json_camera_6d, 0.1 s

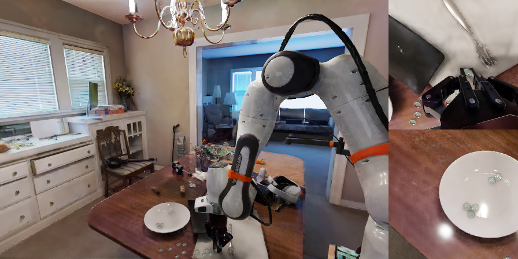R 91 464 741, 1 98 19, 66 14 -74, 17. Camera 621, 0 -98 -20
{"arm": {"position": [0.091, 0.464, 0.741], "rotation": [0.753, -0.133, 0.644, 0.658, 0.135, -0.741], "gripper": 0.017}}

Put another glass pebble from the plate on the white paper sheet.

{"arm": {"position": [0.083, 0.467, 0.749], "rotation": [0.744, -0.138, 0.654, 0.668, 0.145, -0.729], "gripper": 0.000}}
